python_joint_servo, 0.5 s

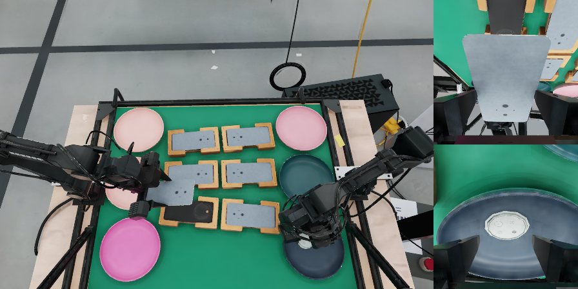R joints 27 85 39 -38 -24 -74, -169 -285 32, -41 -9 -91, 22 -98 0, 66. L joints -10 61 50 -35 -1 -8, -56 155 203, -11 -69 -71, 99 -8 -8, 73. Camera -274 -6 989, 42 1 -91, -1 -100 -2
right.servo_j([0.471, 1.483, 0.682, -0.656, -0.425, -1.298])
right.gripper.move(0.066)
left.servo_j([-0.180, 1.069, 0.881, -0.605, -0.020, -0.135])
left.gripper.move(0.073)

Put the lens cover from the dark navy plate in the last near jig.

right.gripper.move(0.065)
left.servo_j([-0.369, 0.947, 0.608, -0.818, -0.114, -0.265])
left.gripper.move(0.033)
